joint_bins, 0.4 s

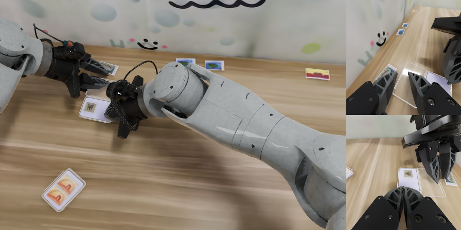R joints -29 -76 2 -67 46 23 27, 455 158 25, 10 70 -70, 99 -14 1, 0. L joints 40 -58 -47 -41 -8 2 -70, 553 188 22, 20 -68 -71, -96 -29 0, 24. Camera 102 -21 801, 42 4 -91, 8 -100 0

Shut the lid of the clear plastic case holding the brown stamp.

126 126 127 132 127 125 128 0 128 128 128 129 128 128 128 79
